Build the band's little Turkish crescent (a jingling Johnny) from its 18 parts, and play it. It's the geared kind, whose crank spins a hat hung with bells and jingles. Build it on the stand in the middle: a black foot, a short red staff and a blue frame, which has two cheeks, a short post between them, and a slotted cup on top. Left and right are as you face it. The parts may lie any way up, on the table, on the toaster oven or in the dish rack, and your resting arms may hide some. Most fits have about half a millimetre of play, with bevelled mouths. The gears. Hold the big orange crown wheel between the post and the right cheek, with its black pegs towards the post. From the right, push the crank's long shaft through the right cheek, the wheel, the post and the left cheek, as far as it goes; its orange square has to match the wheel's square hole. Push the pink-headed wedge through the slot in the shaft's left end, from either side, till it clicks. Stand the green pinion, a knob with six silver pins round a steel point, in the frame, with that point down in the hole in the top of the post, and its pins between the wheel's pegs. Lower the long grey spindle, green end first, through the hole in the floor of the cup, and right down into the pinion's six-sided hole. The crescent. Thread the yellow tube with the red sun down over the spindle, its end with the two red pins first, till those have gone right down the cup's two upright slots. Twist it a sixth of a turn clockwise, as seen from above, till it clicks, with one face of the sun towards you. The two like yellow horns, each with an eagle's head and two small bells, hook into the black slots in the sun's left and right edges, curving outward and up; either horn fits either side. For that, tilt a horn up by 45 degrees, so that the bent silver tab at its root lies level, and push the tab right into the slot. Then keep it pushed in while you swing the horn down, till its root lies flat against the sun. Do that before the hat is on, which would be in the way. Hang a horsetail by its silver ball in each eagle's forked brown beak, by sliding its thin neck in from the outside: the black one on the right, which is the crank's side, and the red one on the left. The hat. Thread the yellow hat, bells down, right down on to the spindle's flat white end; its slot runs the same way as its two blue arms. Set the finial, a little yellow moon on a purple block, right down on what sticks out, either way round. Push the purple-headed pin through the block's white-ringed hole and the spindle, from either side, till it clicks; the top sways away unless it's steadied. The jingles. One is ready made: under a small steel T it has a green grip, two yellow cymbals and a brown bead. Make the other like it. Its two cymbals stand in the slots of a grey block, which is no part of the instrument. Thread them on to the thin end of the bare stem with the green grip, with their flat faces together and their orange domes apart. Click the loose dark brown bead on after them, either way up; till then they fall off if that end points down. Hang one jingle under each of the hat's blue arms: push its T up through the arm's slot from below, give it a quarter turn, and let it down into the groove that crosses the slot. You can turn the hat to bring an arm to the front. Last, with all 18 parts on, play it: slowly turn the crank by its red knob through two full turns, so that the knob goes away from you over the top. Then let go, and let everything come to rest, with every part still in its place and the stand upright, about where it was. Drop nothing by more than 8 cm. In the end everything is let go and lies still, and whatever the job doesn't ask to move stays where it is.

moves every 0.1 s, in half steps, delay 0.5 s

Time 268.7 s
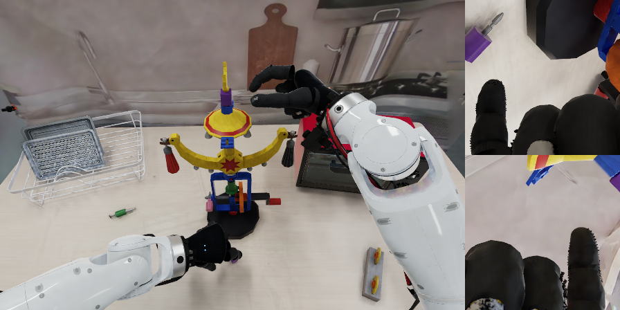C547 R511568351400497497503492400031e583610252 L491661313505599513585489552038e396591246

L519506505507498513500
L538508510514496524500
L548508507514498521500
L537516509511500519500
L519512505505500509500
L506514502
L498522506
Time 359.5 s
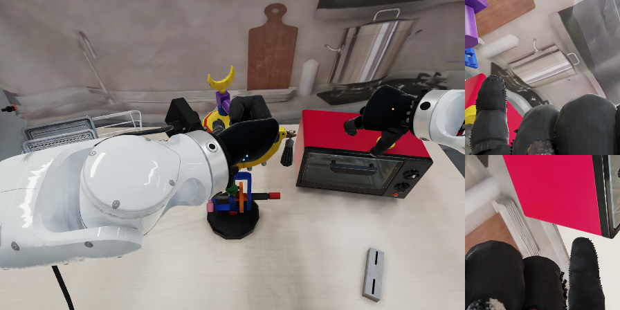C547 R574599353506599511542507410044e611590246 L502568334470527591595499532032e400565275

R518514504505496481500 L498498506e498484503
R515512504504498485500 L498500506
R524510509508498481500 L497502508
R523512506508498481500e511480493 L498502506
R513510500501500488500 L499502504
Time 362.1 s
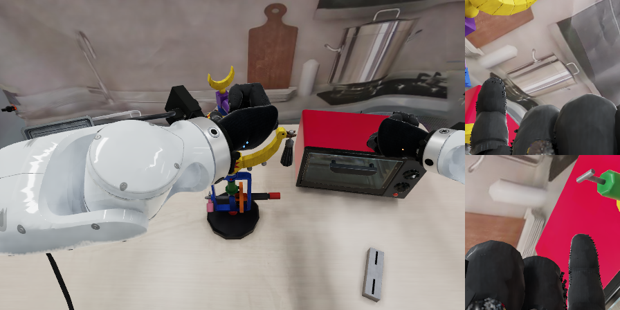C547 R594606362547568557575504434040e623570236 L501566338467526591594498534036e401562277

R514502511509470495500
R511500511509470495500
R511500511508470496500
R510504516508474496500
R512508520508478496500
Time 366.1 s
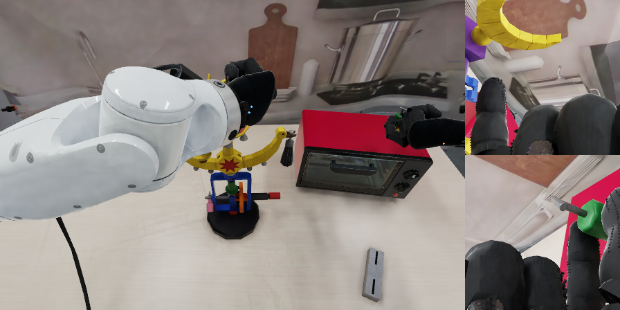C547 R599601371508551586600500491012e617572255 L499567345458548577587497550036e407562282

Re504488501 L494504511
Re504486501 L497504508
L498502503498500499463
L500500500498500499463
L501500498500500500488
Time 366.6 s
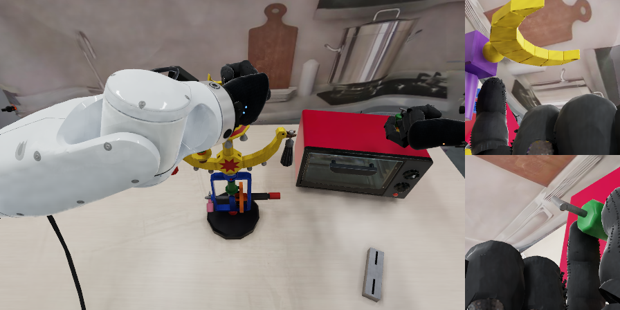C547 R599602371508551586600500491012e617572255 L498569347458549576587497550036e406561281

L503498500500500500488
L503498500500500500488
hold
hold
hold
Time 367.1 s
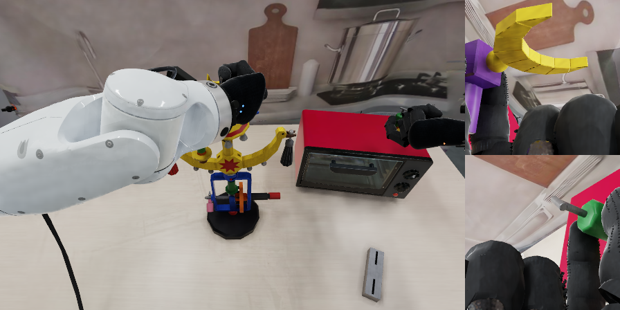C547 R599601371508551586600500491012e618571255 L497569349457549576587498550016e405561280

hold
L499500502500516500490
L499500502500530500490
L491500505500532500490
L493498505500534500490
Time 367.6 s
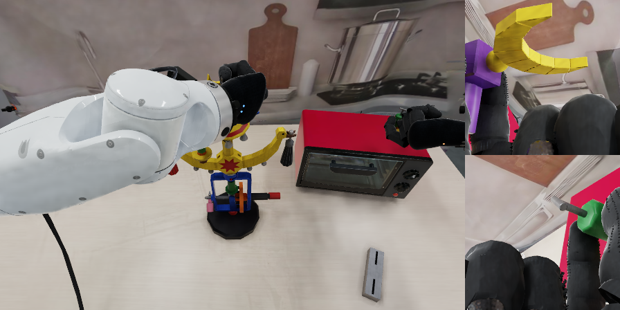C547 R599602371508551586600500491012e618571255 L497569349457549576587498550016e404560279

L493500505500534500490
L493500505500532500490
L492500507500532500490
L492500507500534500490
L492500507500532500490
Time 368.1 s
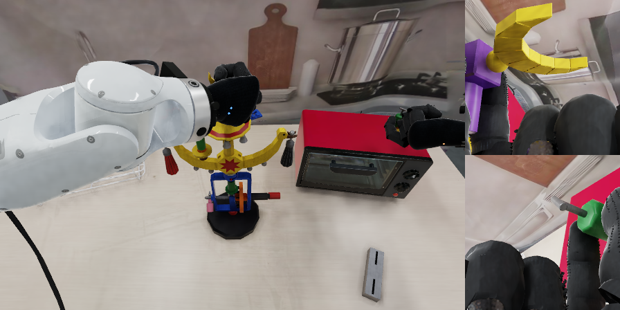C547 R599602371508551586600500491012e618571255 L498569349478549584596498527016e398558275

L492500507502532501490
L492500507502534501490
L491500508500532500490
L494500508500532500490
L497500508500534500490
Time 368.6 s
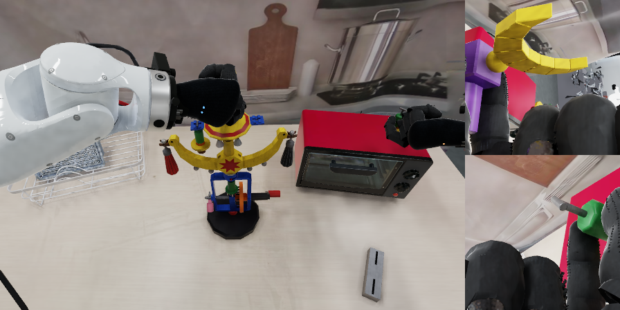C547 R599602371508551586600500491012e618571255 L497569349503549587600497498016e393554271

L497500508500534500490
L495500509500532500490
L497500508500518500523
L497500508500504500523
L499500502500500500516
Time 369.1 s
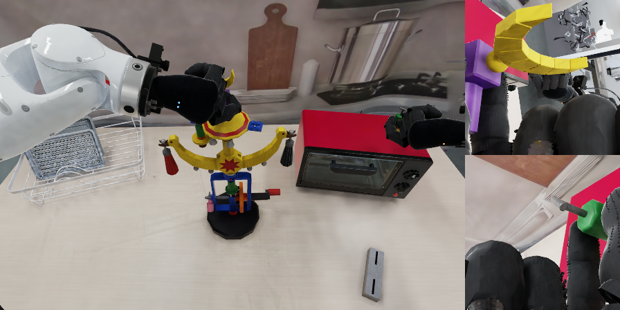C547 R599602371508551586600500491012e618571255 L497569349534549580593498463016e395552273

hold
hold
hold
hold
hold
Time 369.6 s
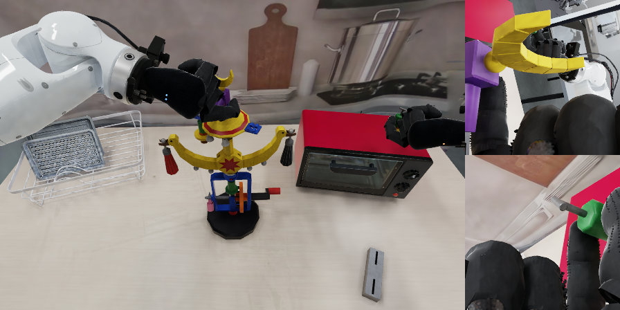C547 R599602371508551586600500491012e618570254 L496569350545549575587497450033e398551276

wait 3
R473498486499496502491 L491490485
R447498471499492502491 L481480470
R445502469498492499491 L482480471
R446502468498492499491 L482482471502498501500
R439498464497490500491 L477482464502496504500
R446500468497492500491 L479482468502496504500
R446500468498492499491 L485494480499494507500
R440500463498492499491 L487504487500492510500
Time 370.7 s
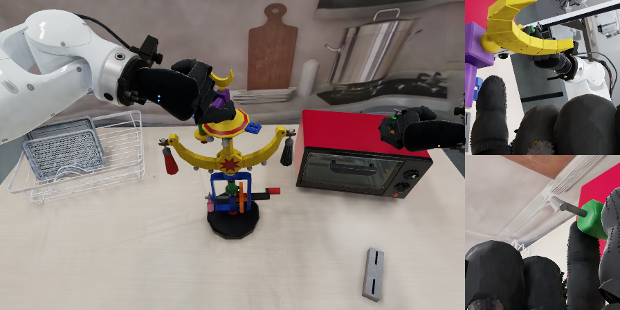C547 R593601368505551586600500494012e619570252 L494567346545549575587497450033e396551274

R445500467497492500491 L489504491501492508500
R446502465497492500491 L489508491501492508505
R442502464498492499491 L486510492500490510505
R446502468498490499491 L491508493498492509500
R445502467497490500491 L491508493499492507500
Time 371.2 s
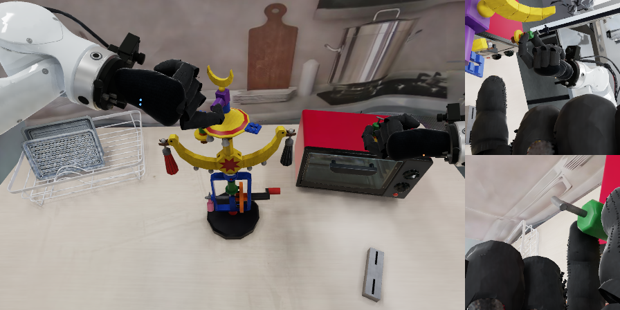C547 R578600360500552585600500501012e622567246 L489565340538551577589502455033e390549267

R442500464497492500491 L488512493500490510500
R446502468498492499491 L488510493500492510500
R445502469498492499491 L489508491500492510506
R440500466498490499491 L485510493500488510506
R446500468497490500491 L488510493500490510500
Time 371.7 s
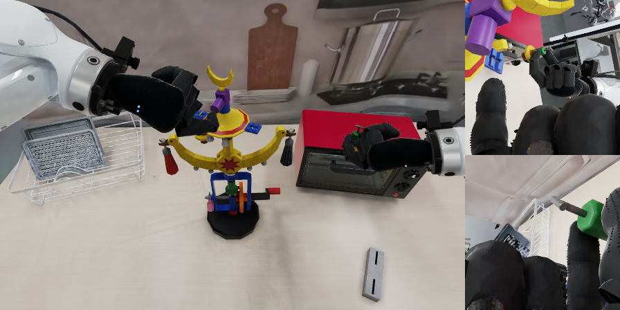C547 R566599353494553585600500507012e624565243 L486566338529554579592508461037e388547264

R446500468497492500491 L489510491500492510500
R438500466498492499491 L487510490500490510500
R444500468500492500491 L488508493500492510500
R444500471499492502491 L489508491498492509505
R437500470497492500491 L488508493500490510505
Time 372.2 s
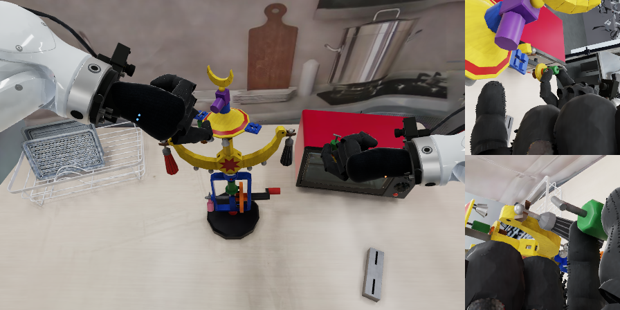C547 R552598345488554584599500514012e624564242 L483569337516556581594516470042e386546262

R441500474500492500491 L491506493499492507500
R441496481502492501491 L491506493499492507500
R433496485500492500491 L488508493500490510500
R440494488500492500491 L491506493501492508500
R442494505500492500491 L492506491498490509505
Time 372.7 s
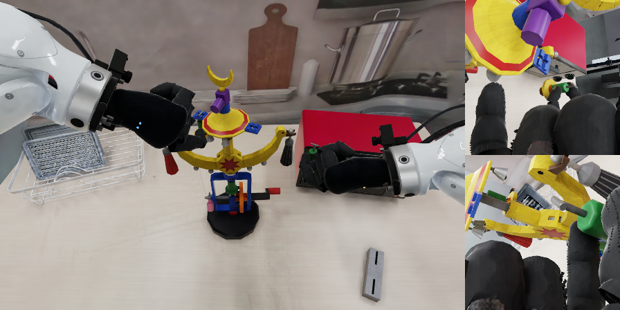C547 R537598337483555582598500520012e623566243 L479571335503558582594525479046e385545260

R445496518500494500491 L490506490497488510505
R447494519502494501491 L495504491500492510500
R473498512 L498500496501496506500
R482500514500496500491 L498500496499496504500
R484500520 L498500496499494504500
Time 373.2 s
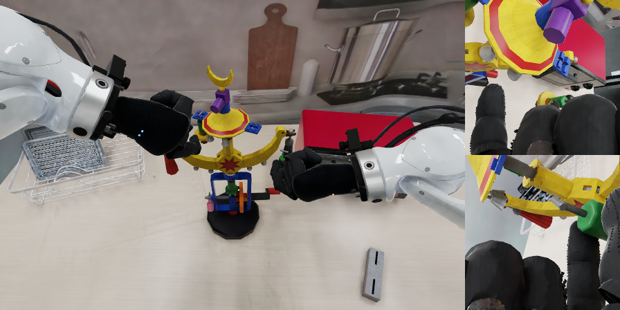C547 R523597335478555581596499526012e619572249 L476573333491558581594532487048e385545259

R481498521 L499500494501496506500e502480501
R486498517500498500491 L499500494501498506500e501478498
R487500513 L497502498499496504500
R490500513 L497502498
R490500510501498498491 L500500497500498503500
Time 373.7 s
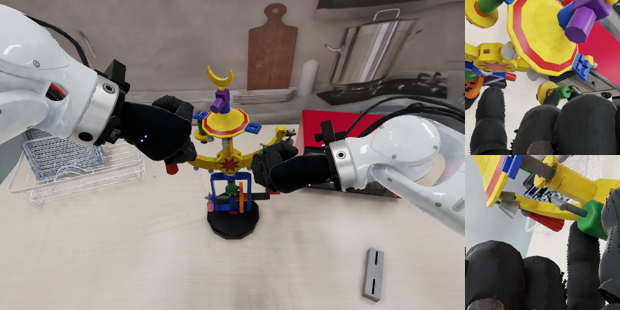C547 R515596339475554580595500530012e614577257 L475574331483558579592538493050e385544260

R490500510 L498500499
R489500511 L500500497500498503500e501478498
R492502507 Le501474498
R498502503
hold
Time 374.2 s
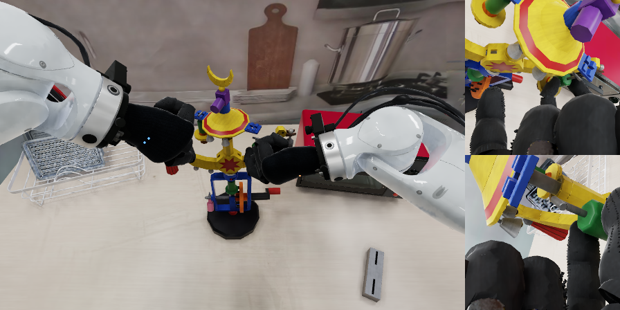C547 R512596342474554580595500531012e611579261 L474575331479558579591540495050e385541260

hold
hold
hold
hold
hold
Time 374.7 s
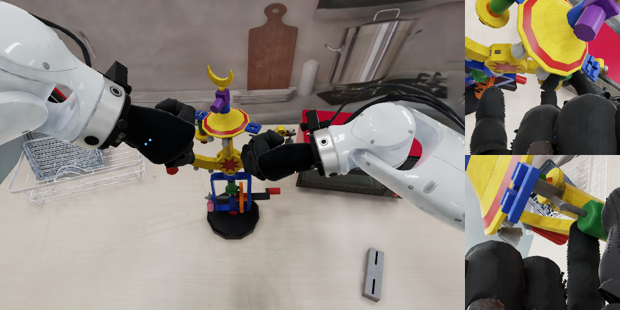C547 R511596344474554580595499531012e609579263 L474575330477557579591542496050e385538260

R500492497
R500486497498502499491
R501480496497502500491
R504476498497504500491
R504484501
R502490501
R502496501
R502496501
R502496501
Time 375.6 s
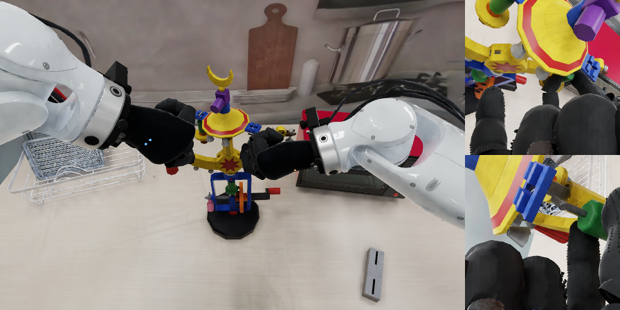C547 R510594343475556579595499530012e609579263 L474575330477557579591542496050e385538260

R502496501
hold
hold
hold
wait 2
R498498499
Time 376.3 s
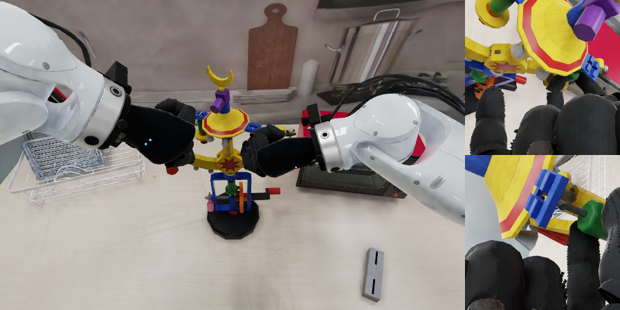C547 R511592344476556579596499529012e609578263 L474575330477557579591542496050e385538260

R498494499
R498492499
R499490502
R499490502
R498492499
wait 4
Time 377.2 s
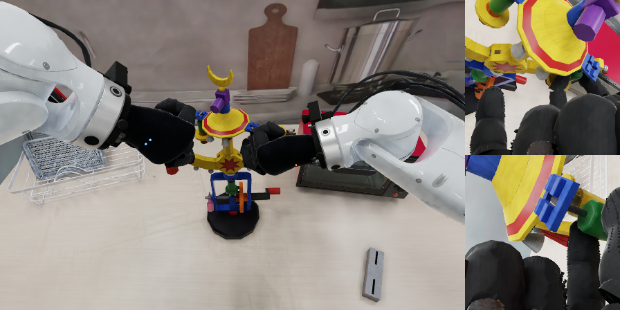C547 R511591344476556580596499529012e610578264 L474575330477557579591542496050e385538260

R497496500500500503491
R497492500499500504491
R497490500501498506491
R499490502
hold
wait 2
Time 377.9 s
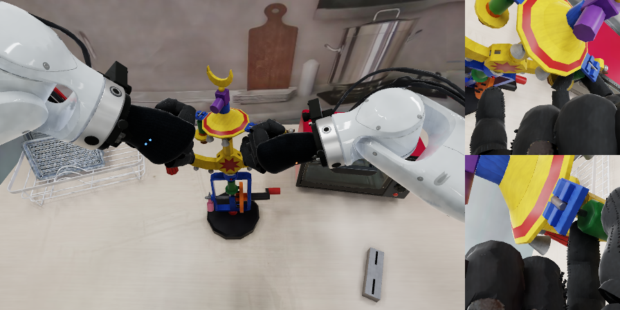C547 R510589343475556579596501529012e610578264 L474575330477557579591542496050e385538260

hold
R491502488500494503491
R484502475500488503491
R478504470500484503491
R474506469500484503491
R473508473500486503491
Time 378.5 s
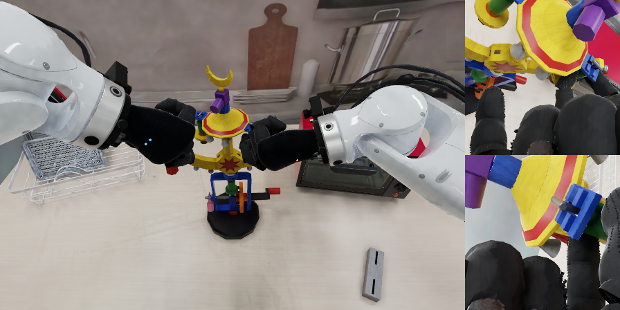C547 R510588344474555579595502530012e609578264 L474575330477557579591542496050e385538260

R470508476500486503491
R481506485500492500491
R483506492500492500491
R479504494500492500491
R477506494500492500491
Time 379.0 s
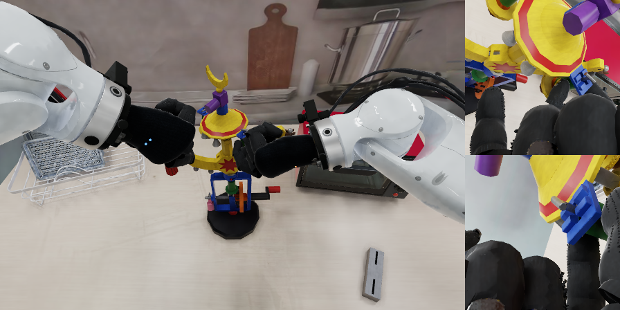C547 R506588338464553577592504540012e609578264 L474575330477557579591542496050e385538260

R487504497
R488504499500496500491
R488504499500494500491
R486504499501494498491
R486504502501496498491
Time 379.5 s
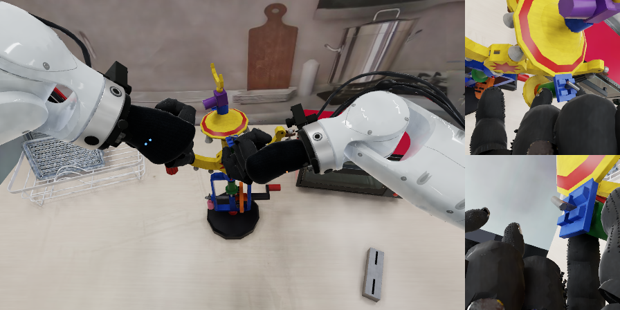C547 R500588335457553573588505548012e606580267 L474575330477557579591542496050e385538260

R486502499500494500491
R491504498
R496504499
R498504499
hold
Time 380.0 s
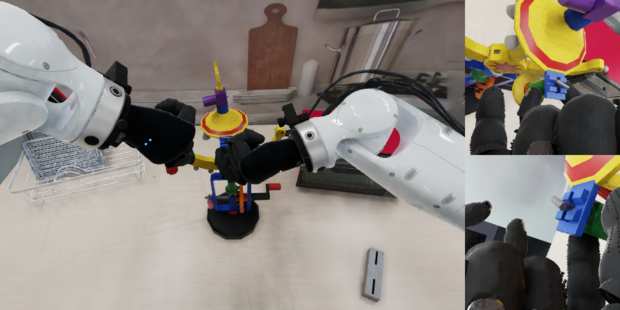C547 R497588335454552572586505551012e604580269 L474575330477557579591542496050e385538260

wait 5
R502500501498492499491
R503500502498484496491
R505498504498484496491
R505500504498486496491
R503506502497492498491
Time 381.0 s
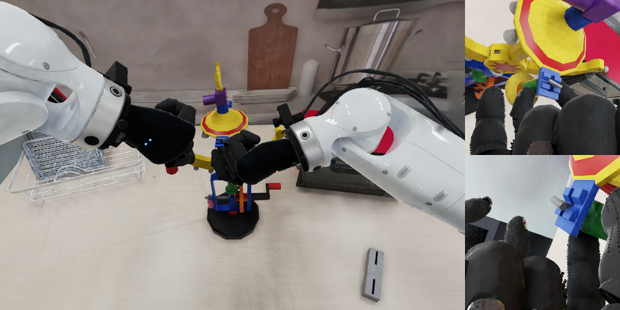C547 R495589335452552571584505553012e602580271 L474575330477557579591542496050e385538260

R500508503
R498506499
Re504490501
Re504490501
hold
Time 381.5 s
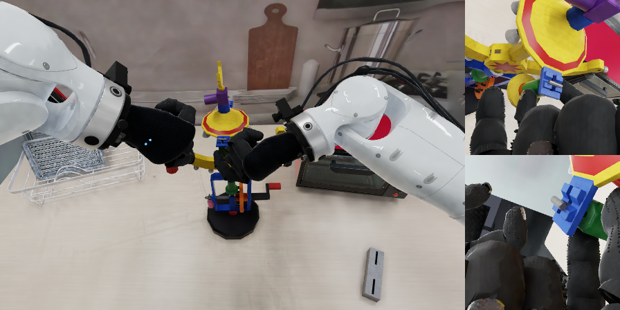C547 R496589335446555564578503563012e600579274 L474575330477557579591542496050e385538260

hold
hold
R502498501500500500522
R502498501500500500522
R500500500500500500515
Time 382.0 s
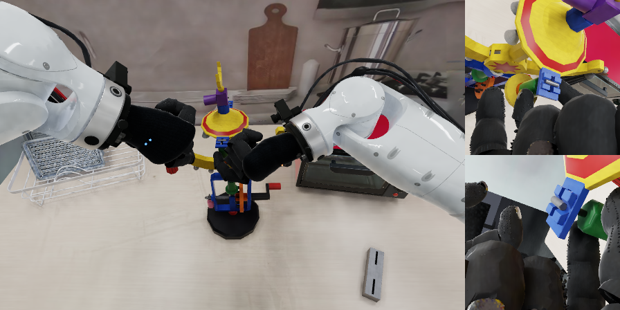C547 R496590335446555563577504563012e600578274 L474575330477557579591542496050e385538260

hold
hold
hold
hold
hold
hold
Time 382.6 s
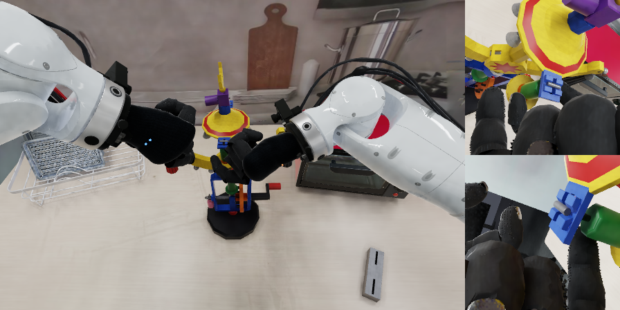C547 R496590335446555563577504563029e600578274 L474575330477557579591542496050e385538260

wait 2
R513494490 L493500499500500497500
R525488481 L487498497
R539482467499502502500 L482498496499500494500
R546478455498502503500 L485498496499502494500
R531486471 L490500497
R520504488489506507500 L490502497500500497500
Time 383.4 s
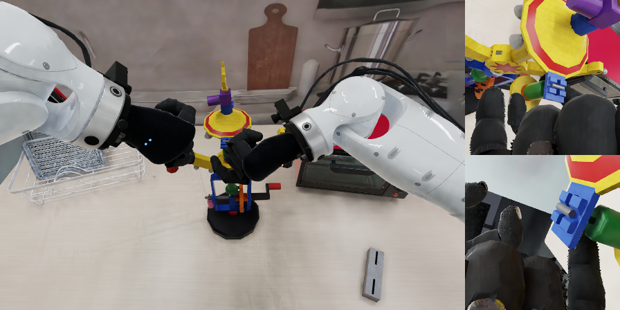C547 R497590334446555563577504563029e602577273 L474574330478557579591541496050e385539259

R522516492482512514500e524498470 L487500497499500494500e492492478
R527530498476516517500e523502465 L484502498499500494500e490492474
R523540500474516517500 L482500496501500496500
R522546505472516519500 L482502496501500496500
R523544506472518519500 L482502496499500494500
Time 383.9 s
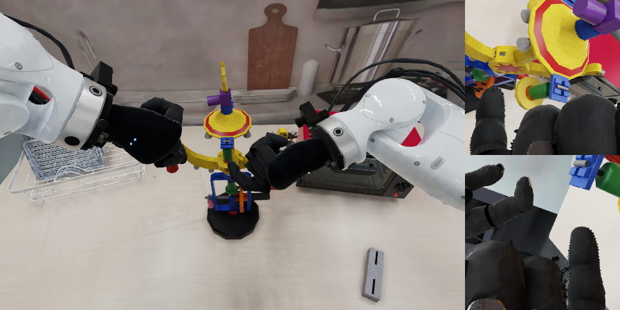C547 R505587328446556563578507562029e609575266 L471574330480558579592538496050e383539255

R524544509471518518500 L482502496499500494500
R524544509472518519500 L482504496499500494500
R525544510472518519500 L482506496498502493500
R527544508472518519500 L482506496498502493500
R524542511472518519500 L480506499499500494500
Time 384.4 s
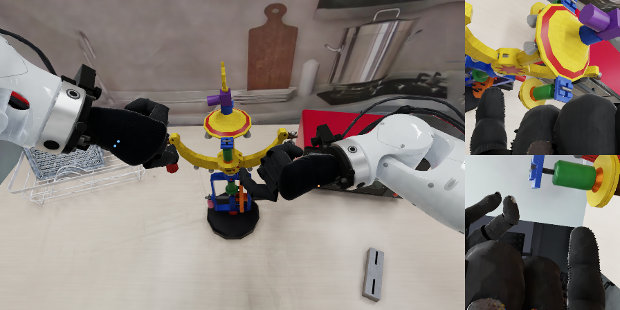C547 R511595328444560557583535544029e613578258 L466574329483559579594533496050e380539248

R524542511471518518500 L481506498499500494500
R523540513472518519500 L480506497498500493500
R523538513474518517500 L480506497498500493500
R522540515474518517500 L480504497497500495500
R520538516472518519500 L478504495497500495500
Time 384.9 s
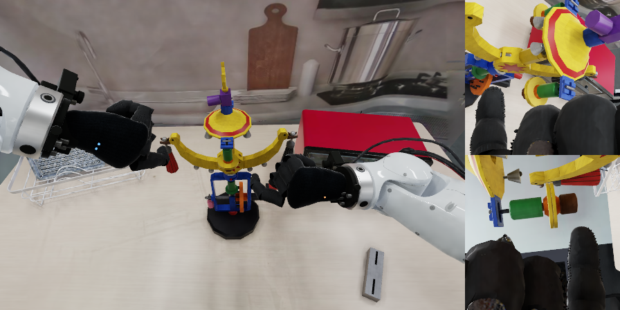C547 R517605330441564550579558520029e614582252 L462574328488560579596527494050e378541243

R520542516472518519500 L478504495498500493500
R523542516472518519500 L478504495498500493500
R523546516474518520500 L478504495
R523548516474518520500 L478504495499500494500
R522552515474516520500 L479502494498500493500
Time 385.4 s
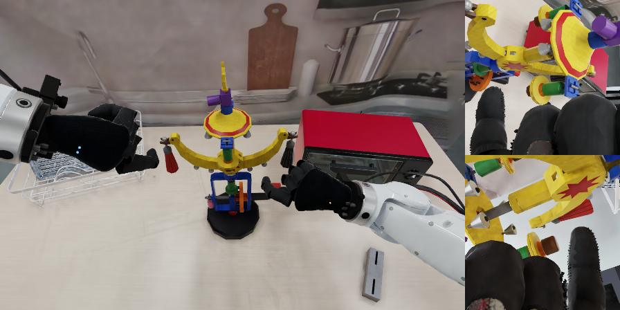C547 R522614334438565543569572491029e613586248 L457575327492562578597522493050e377542237

R522552515474516520500 L478504495498498493500
R522554517472518519500 L480502497499500494500
R521552519472518519500 L479504494498500493500
R518548522472516519500 L478504495498498493500
R516546525472516519500 L478506495
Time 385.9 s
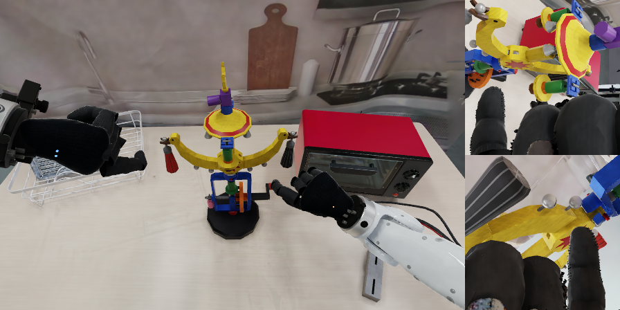C547 R528624337433563539553577466029e610592246 L453575326495563578598517493050e376543232

R514538531472518519505 L480506497498500496500
R511532531472518519505 L480506497498500493500
R505516519484510510500 L487506497
R502510520485508509500 L490506497
R505508527481512511500 L488504496498500496500
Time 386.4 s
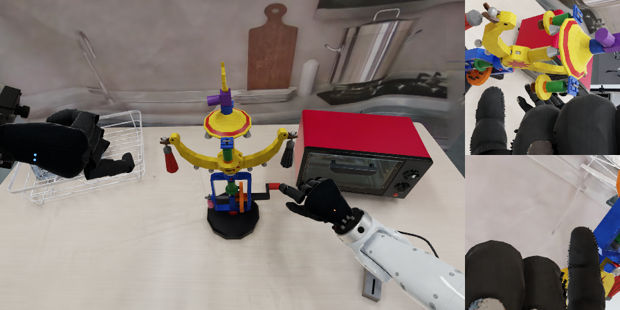C547 R533638343427559533530572438029e604598244 L447575324498564577599511493050e376545227

R502508527484512510500 L487506497
R499502514492506507500 L491506498
R499500512493504505500 L494504498
R503498515491506505500 L493504499498502499500
R500498516491506505500 L493504499
